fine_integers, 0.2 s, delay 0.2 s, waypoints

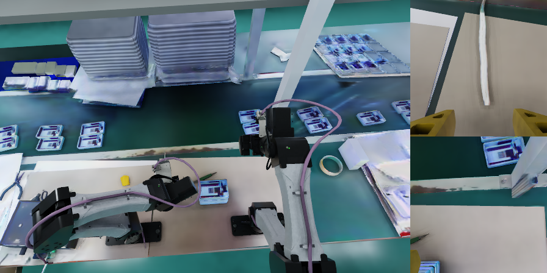R 208 -234 247, 57 0 -82, 1 -100 0, 94. L 167 103 69, 65 12 -75, 18 -98 -1, 41. Camera -152 -45 878, 54 -1 -84, -6 -100 -3
20796,-23402,24674,-29984,-98,-9318,9380,16675,10261,6939,-28647,-2547,-10837,4105

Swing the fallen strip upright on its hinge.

20850,-23366,24768,-29993,-32,-9417,9440,18239,10291,4550,-27624,-2557,-12902,4170
